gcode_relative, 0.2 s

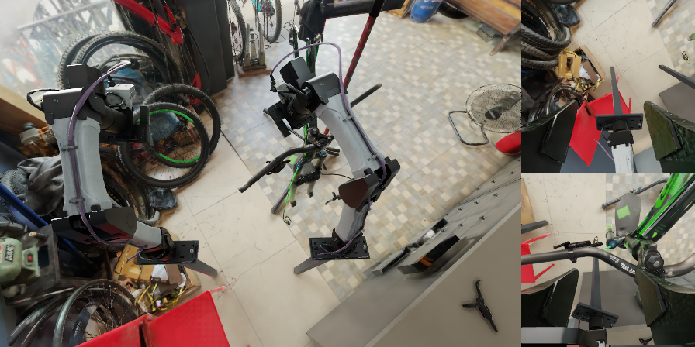R 345 -135 1292, 43 15 -89, 53 -84 11, 76. L 277 350 1324, 46 -2 -89, -3 -100 1, 87. Camera -138 -6 1908, 45 -3 -89, -3 -100 1

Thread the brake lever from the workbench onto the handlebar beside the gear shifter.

T1 G91 G1 X5.4 Y-29.8 Z10.7 A1.8 B-1.4 C-5.7 S70.9
